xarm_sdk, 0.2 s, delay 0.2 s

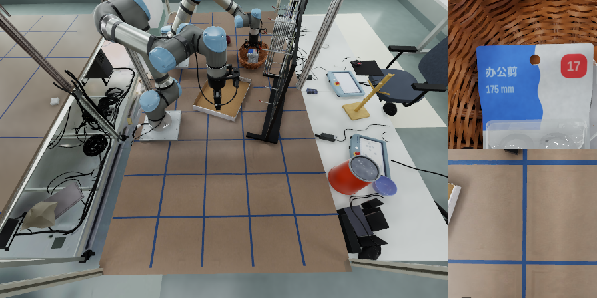R 402 -504 357, 0 0 -100, 1 -100 0, 88. L 679 387 35, 3 4 -100, 97 -25 2, 87. Camera 433 -1113 997, -1 48 -87, 100 -1 -1
right.set_servo_cartesian([401.9, -504.4, 356.5, -179.8, -0.2, 0.5])
right.set_gripper_position(850)
left.set_servo_cartesian([679.2, 386.5, 35.4, 178.6, -2.6, 75.7])
left.set_gripper_position(845)

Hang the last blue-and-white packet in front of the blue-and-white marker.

left.set_servo_cartesian([678.9, 387.7, 28.4, 178.7, -2.6, 75.8])
left.set_gripper_position(847)
